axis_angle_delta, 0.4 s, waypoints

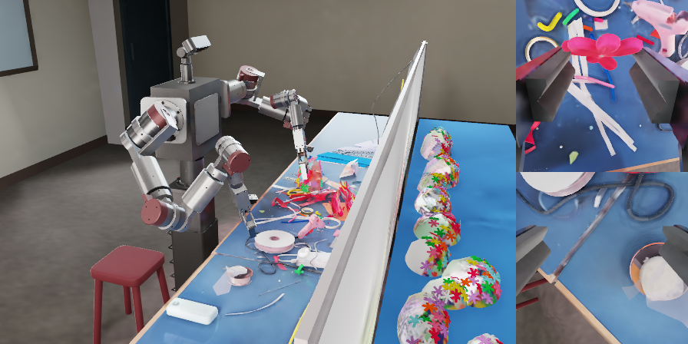R 321 -322 157, 5 38 -93, 64 -72 -26, 77. L 393 167 175, 28 -35 -89, 9 -92 39, 41. Camera 842 -1681 888, -32 88 -34, 94 34 0

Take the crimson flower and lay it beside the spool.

right position: 0.0 0.0 0.0; gripper: 7.7
left position: 0.5 -14.6 2.8; rotation: -0.14 -0.59 -0.79 38.8; gripper: 2.8
